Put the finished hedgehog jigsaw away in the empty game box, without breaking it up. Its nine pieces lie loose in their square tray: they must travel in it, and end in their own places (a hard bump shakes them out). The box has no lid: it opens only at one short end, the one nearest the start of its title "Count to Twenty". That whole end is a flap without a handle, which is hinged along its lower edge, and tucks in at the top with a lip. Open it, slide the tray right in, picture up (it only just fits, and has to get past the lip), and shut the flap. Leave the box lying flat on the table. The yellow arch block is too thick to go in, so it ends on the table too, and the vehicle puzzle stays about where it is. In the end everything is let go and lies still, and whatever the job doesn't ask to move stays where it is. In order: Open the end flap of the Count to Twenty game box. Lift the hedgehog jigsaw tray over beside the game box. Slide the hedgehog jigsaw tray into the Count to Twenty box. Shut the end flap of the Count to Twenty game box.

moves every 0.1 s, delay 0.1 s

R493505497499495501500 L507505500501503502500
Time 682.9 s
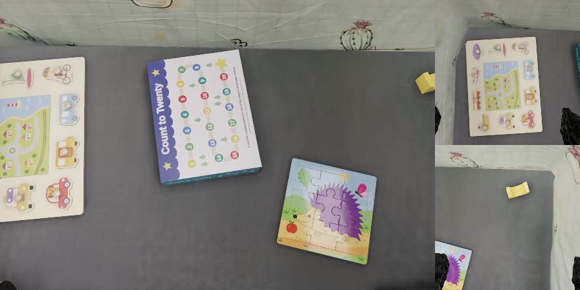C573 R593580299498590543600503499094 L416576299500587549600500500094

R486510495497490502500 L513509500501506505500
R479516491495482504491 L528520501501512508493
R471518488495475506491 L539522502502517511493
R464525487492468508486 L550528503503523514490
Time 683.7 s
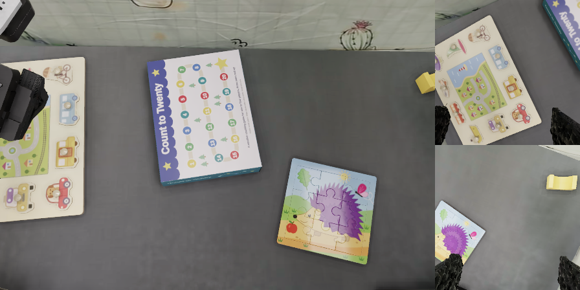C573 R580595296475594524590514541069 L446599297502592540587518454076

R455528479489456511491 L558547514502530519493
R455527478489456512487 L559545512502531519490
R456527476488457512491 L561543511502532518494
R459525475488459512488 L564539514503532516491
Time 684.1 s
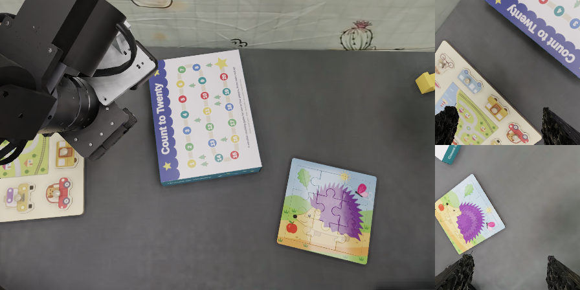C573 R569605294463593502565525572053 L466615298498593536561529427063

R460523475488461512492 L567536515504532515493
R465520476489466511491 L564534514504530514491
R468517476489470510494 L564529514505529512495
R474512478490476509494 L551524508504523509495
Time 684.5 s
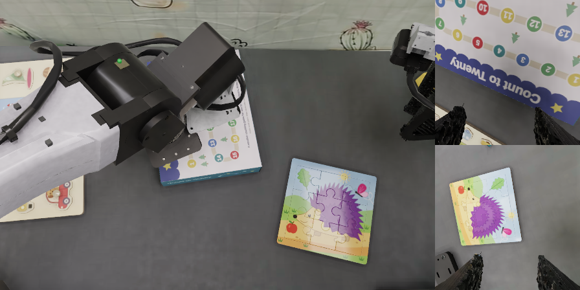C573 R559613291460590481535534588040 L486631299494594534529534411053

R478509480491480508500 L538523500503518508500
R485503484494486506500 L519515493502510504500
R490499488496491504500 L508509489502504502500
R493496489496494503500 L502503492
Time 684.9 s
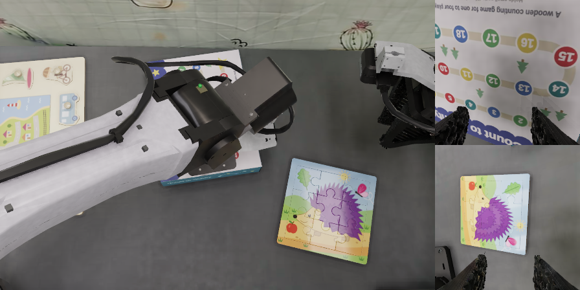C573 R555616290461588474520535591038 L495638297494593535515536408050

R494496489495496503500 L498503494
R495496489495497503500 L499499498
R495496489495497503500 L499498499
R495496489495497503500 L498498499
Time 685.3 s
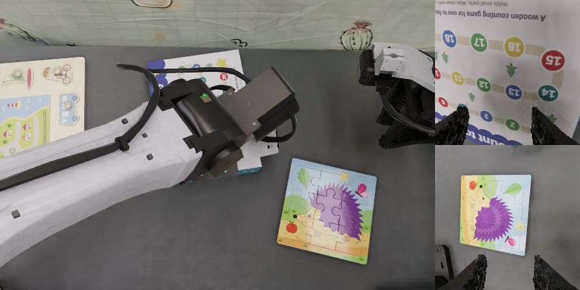C573 R554616290461588474519535592038 L495639296494593535514536408050

R495496489495498503500 L498498498
R495496489495498503500 L498498498
R495496489495498503500 L499498498
R495496489495498503500 L499498498
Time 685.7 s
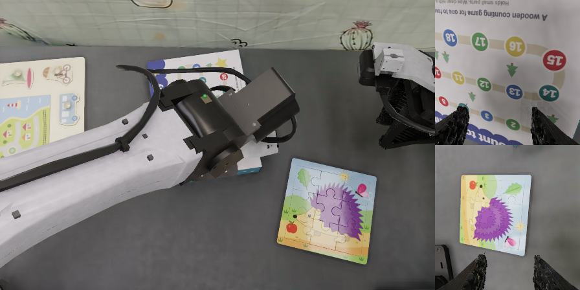C573 R554616290461588474518535592038 L495639296493593536514536408050

R495496489495498503500 L499498498
R495496489495498503500 L499498498
R495496489495498502500 L499498498
R496497490495498502500 L499498499
R497498491495499501500 L499498499
R499498493496500501500 L499498500
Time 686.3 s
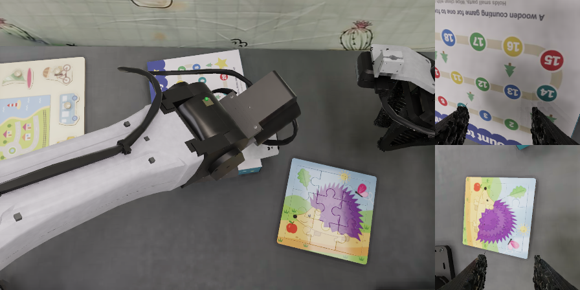C573 R553616289459587473516536592038 L495639296493593536514537408050

R499498494496500500500 L499498500
R499499494496500500500 L499498500
R499499494496500500500 L499498499
R499499495496500500500 L499498499
R499499495496500500500 L499498500
R499499495497500500500 L499497500
R499498495497500500500 L500497500
R499498495497500500500 L500497500
R499498495497500500500 L500497500
R499498495497500500500 L500497500
R499498495497500500500 L501502495
R499499496 L503507490
R500499497 L503510487501499499500
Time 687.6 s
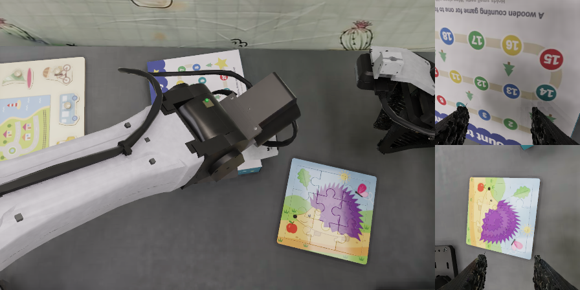C573 R553615288459587471516538591038 L494640294492593536514537408050

L504509487
L504507486
L505507482499500498500
L505508477497501498500
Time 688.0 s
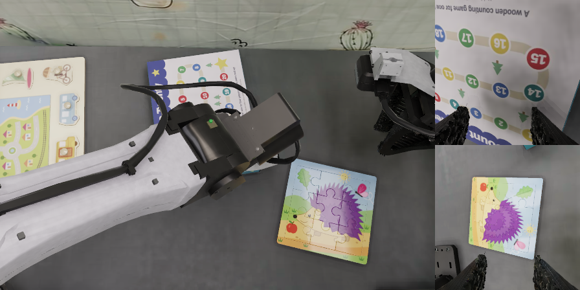C573 R553615287459586470516539591038 L495640293492591542515542411050

L504509474496501499500
L503510474495500499500
L502512474494500499500
L501517474494500500500
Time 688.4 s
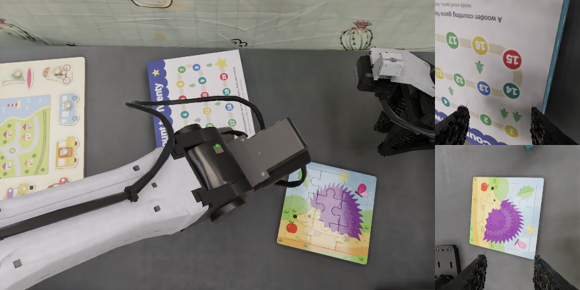C573 R553615287459586470516540590038 L497640287493590543515544411049

L501520476494500500500
L500520482494500500500
L499517488494499500500
L497510486495499502485
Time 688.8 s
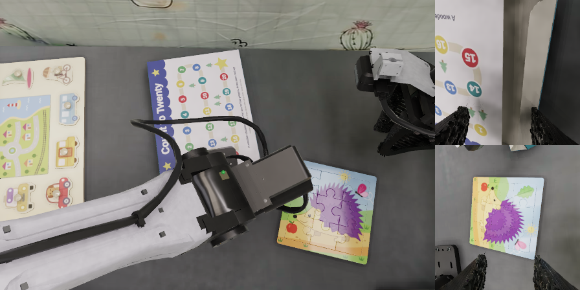C573 R553615287459586469516540590038 L497643282494591541515542410049

L494505481495499504485
L496511482496499503483
L497516486496499503491
L497520491496499503500
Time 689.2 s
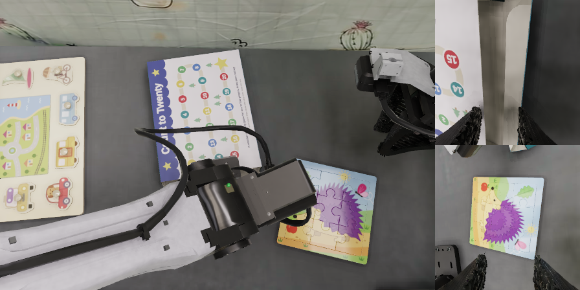C573 R553615287459586469516540590038 L498644279495591540515541410028

L498518494497499502500
L499519493495500502490
L500519491494500502490
L501519489493500502494
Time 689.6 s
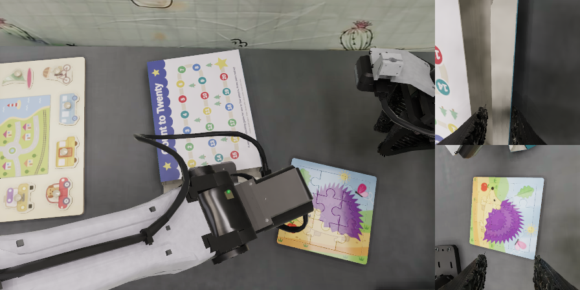C573 R553615287459586470516540590038 L498646277494592539515540410017

L501519487492500501500
L501519486492500501500
L501518487492500501500
L501516488490501501495
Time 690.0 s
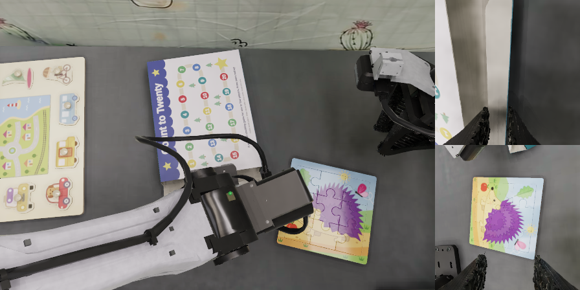C573 R553615287459586470516539591038 L498647276494592538516538409016

L501515490487501500495
L501514491488501500500
L501513492489501501500
L500512493491502502500
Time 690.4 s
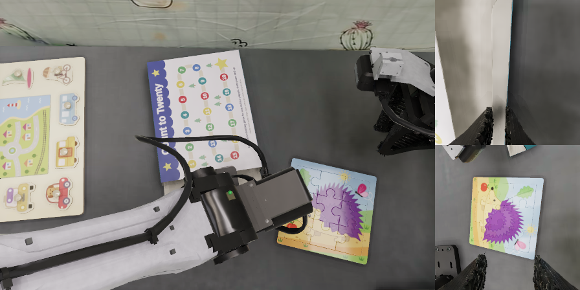C573 R553615287459586470516539591038 L498648275496594534517534408012

L500511494492502502500
L501510494493502502500
L501510495493502502500
L501510495493502502500
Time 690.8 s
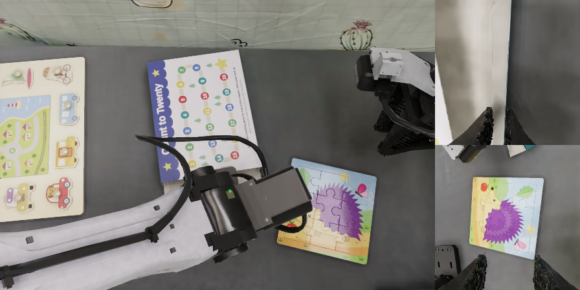C573 R553615287459586470516539591038 L498649275496594533517534407012

L501510495493502502500
L501510495493502502500
L501510495493502502500
L501508496494501501500
L501505496496501500500
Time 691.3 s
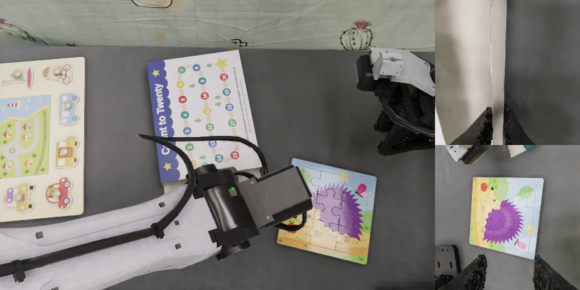C573 R553615287459586470516539591038 L498650275495595531516531406012

L500503496497501500500
L500503496
L500503496
L500503496
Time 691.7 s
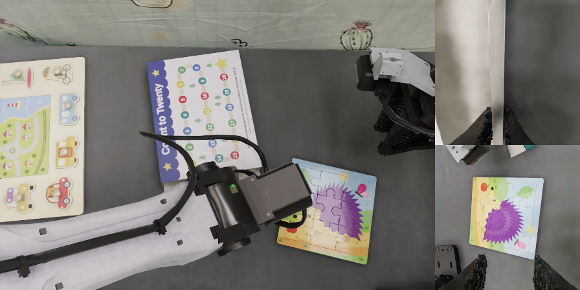C573 R553615287459586470516539591038 L499650275495595530515530406012

L500503496
L500503496
L500503496
L500503496
L500502496
L500502496
L500502497
L499502497
L499502497
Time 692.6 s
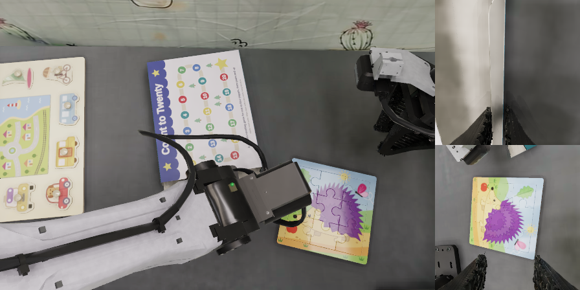C573 R553615287459586470516539591038 L499650275495596529515530406012

R499507500500500498500 L500493500497500500516
R499514499501499495500 L500485503495500499516
R498523499501499492500 L500474501497500499511
R497531499502498489500 L498465500
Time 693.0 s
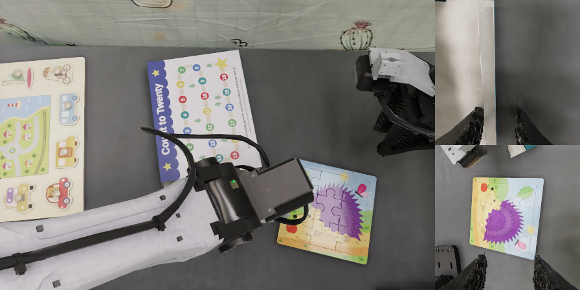C573 R553616287460586469516540590038 L500650273498597524515524404028

R498539500502498486500 L503461496503502502500
R499545503503499485500 L509458494505503502500
R500547504504499484500 L530466486505511502508
R501547505506499483500 L546476478505517503508
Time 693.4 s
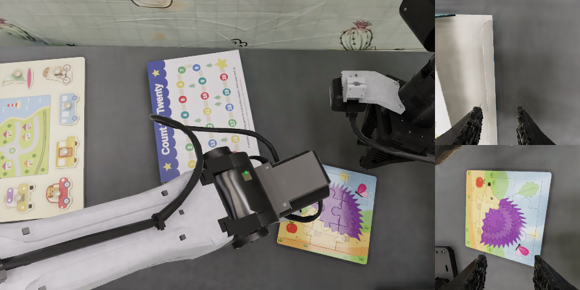C573 R550627284470589466518541590038 L505641270499598521511521403033

R501544506507499483500 L558487474505521504510
R501542507507499484500 L559494473504522506507
R502539507507500485500 L555495476505520505509
R502536507507500486500 L553493479505519504506
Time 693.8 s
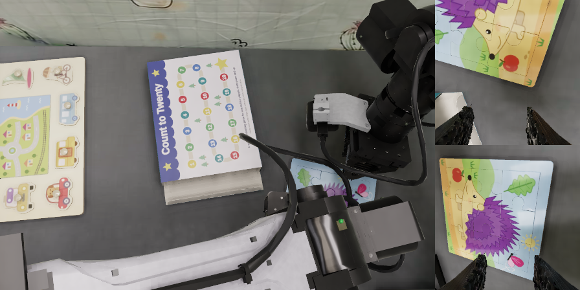C573 R548638283483593466520537591038 L529640259504598520489520403046

R503531507507500487500 L542504487506513501500
R503527506507500489500 L533515493506509500500
R503519507507500492500 L512519501507503502500
R503511507506499494500 L506514508507500501500
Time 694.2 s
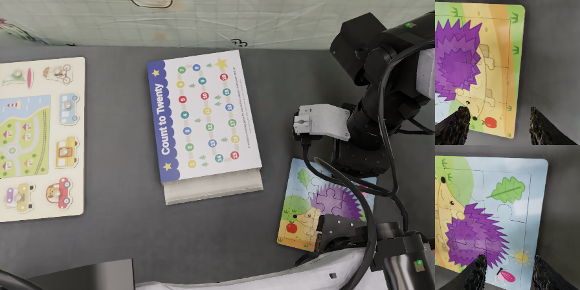C573 R548644283490594469523533592038 L540645254504598519477519405048

R504508507506499496500 L505503510508499499500
R504507505505499496500 L506496510508499498500
R504507505504499496500 L505496509508499498500
R504507504504499496500 L504496509507499498500
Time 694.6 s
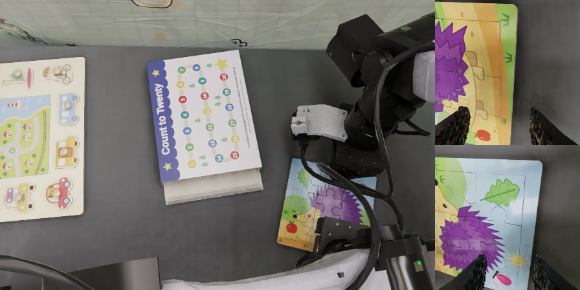C573 R547644284490595470523532592038 L540647253503598519477519405048

R504507504504499496500 L504496509507500498500
R504507504504499496500 L504496509507500498500
R504507504504499496500 L504496509507499498500
R504507504504499496500 L503496509507499499500
R504506502503499497500 L503496509508499499500
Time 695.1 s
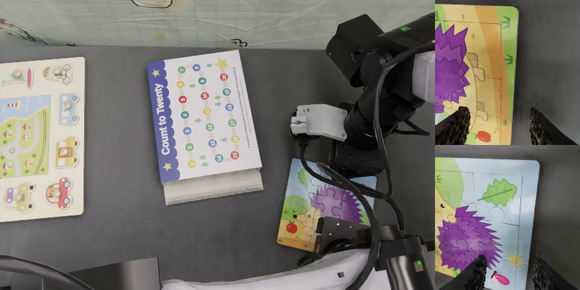C573 R548645285492596472523530593038 L540647254504598519477519405048

R504505501502500497500 L503496509508499499500
R502502500 L503496509507499499500
L503496509507500499500
L503496509507500499500
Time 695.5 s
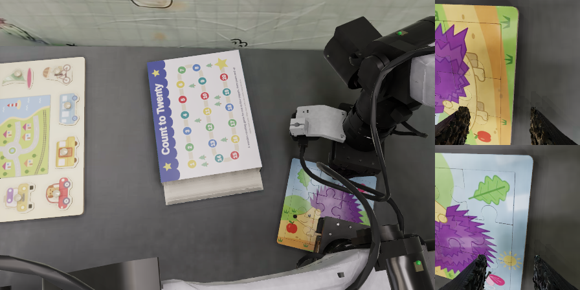C573 R548645285494596473524528593038 L540647254504598519477519405048

L503496509507499499500
L503496509507499499500
L503496509507499499500
L503496509507499499500
L503496509508499499500
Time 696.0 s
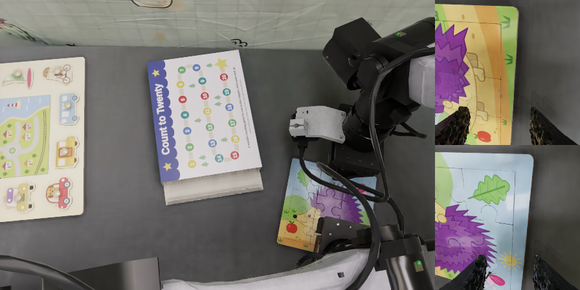C573 R548646285494596473524528593038 L540647254504598519477519405048

L503496508507500499500
L503496507506500499500
L503496506506500499500
L503496506505500498500
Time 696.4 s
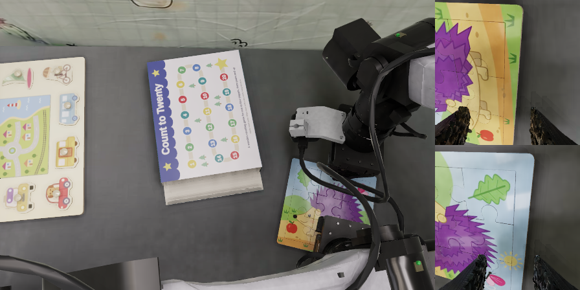C573 R548646285495596473524528593038 L540647254503598521477521405048

L503496506505500498500
L503497505505500499500
L502497505505500499500
L502497505505500499500
L502497505505500499500
R500505499 L501503506505500500500
R500510498499500500500 L501508506505500500500
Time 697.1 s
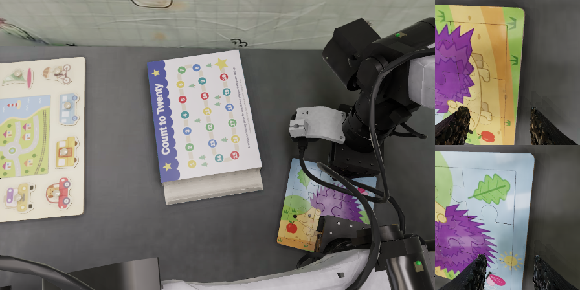C573 R548646285495596473524528593038 L541647255504598522477522405048

R500513498 L500512505504500500500
R499511500 L498513504503500501500
R498511500 L496514503503500502500
R498511500 L496514503503500502500
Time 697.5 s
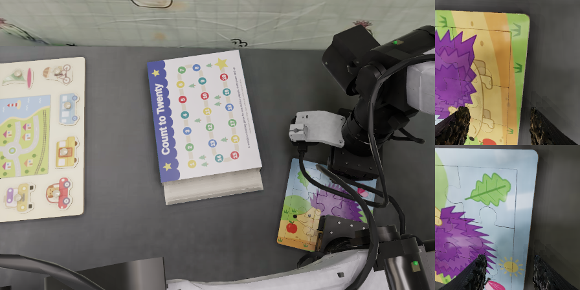C573 R549648284494596474524527593038 L541649255505597522478523405048

R498512499 L496514504503500502500
R498511499 L495513504503500502500
R499509500 L497510503503500501500
R499507502499500500500 L498508503
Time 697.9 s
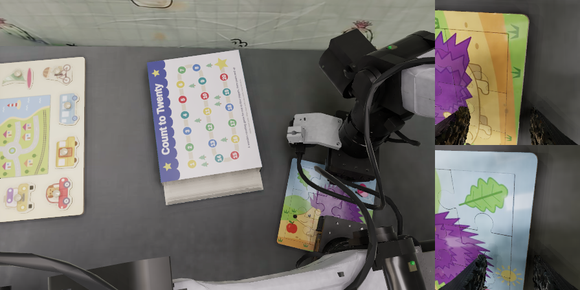C573 R548650284495596474523527593038 L541650255505597523478523405048

R499507502 L498508503
R499506502 L498508503
R499507502 L498508503
R499507502 L498508503
R499506502 L498508503
R499506502 L498508503
R499507502 L498508503
R499507502 L498509503
R499505494497500500500 L499506509504499500500
R499504488496500500500 L500505514505499500500
R499503484495500500500 L500504517505499500500
R500502480494500500500 L500504519506499500500
R500502477492500500500 L501503521506499500500
R500501477491501500500 L501503523507498500500
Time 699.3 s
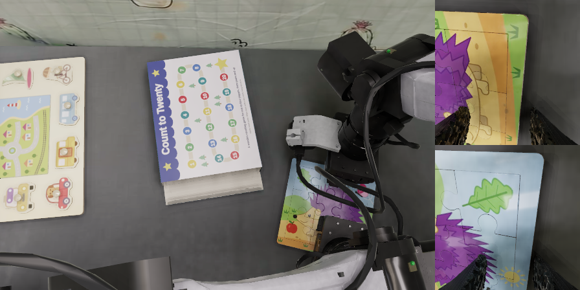C573 R548650283495596474523526594037 L541650255505597523477523406048

R500501477491501500500 L500503525507498500500
R500500476490501500500 L501502525507497500500
R500500475489500500500 L502501524507497499500
R500499474488500500500 L503501525507497498500
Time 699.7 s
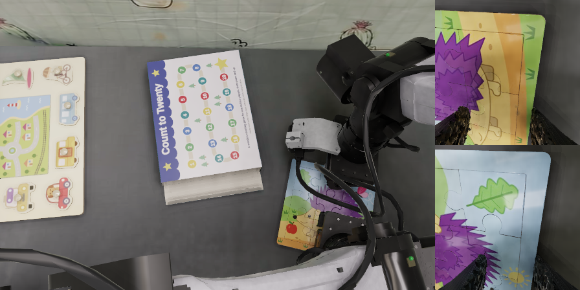C573 R548650282495596474524526593037 L542650257506597525477525406049

R500499474488500500500 L503501525507497498500
R500499474488500500500 L503501525507497499500
R500499474488500500500 L503501525507497498500
R500499474488500500500 L503501525507497498500
R500499474488500500500 L503501524507497498500
R500499474488500500500 L503501524507497498500
R500499474488500500500 L503501525507497498500
R500499474488500501500 L503501524507497498500
R501499471487500500500 L503500527508496498500
R501499468486500500500 L504499530509496498500
R501498466485500500500 L504498532510496497500
R501498466485500500500 L504498531510496497500
R501498466485501500500 L504498531510496497500
R501498466485501500500 L504499531510496497500
R501498466485500500500 L504499531510496497500
R501498466485500500500 L504499531510496497500
R501498466485500500500 L504499531510496497500
R501498466485500500500 L504499531510496497500
R501498466485500500500 L504499531510496497500
R500489469485500502500 L502489529512495497500
R499481471485500503500 L501480527515495496500
R498475472484500503500 L500474527517495496500
R498469473484500504500 L500468526519495496500
R496466472484499504500 L497464524519495496500
R495466471485499505500 L495460522519495495500
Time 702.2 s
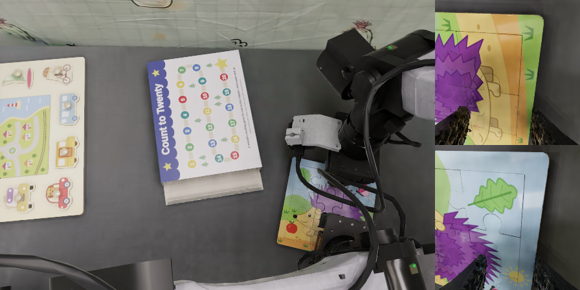C573 R548647283496596472524528593037 L542649257505595530476530408049

R489469468485497504500 L490460518518492495500
R483472465485495503500 L484460514518490495500
R477478462485493502500 L479463511517488495500
R476482460485493501500 L476466510516487495500
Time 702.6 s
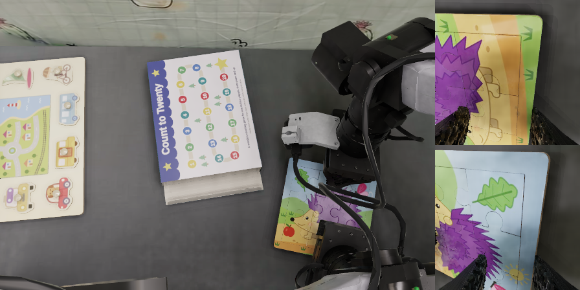C573 R543642280497595470518530594037 L539647255504593537479537410049

R478486461485494500500 L476468510516486495500
R479488462484494499500 L476469511516485495500
R479489463484495499500 L474469512515486495500
R478490464484495499500 L471470512515486495500
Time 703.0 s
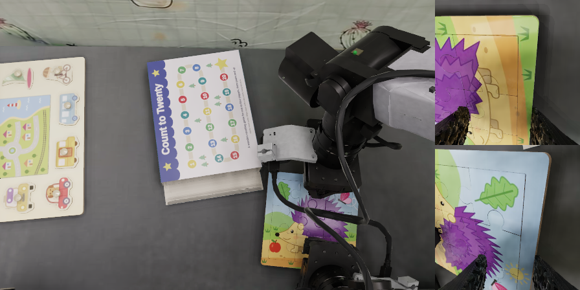C573 R536640277499595470509530595037 L534646251501591541486541410049

R478490466485495498500 L470470513515487495500
R478490467485496498500 L470470514515488495500
R477492469486496497500 L470471515514489495500
R477493471486497497500 L470472516513489495500
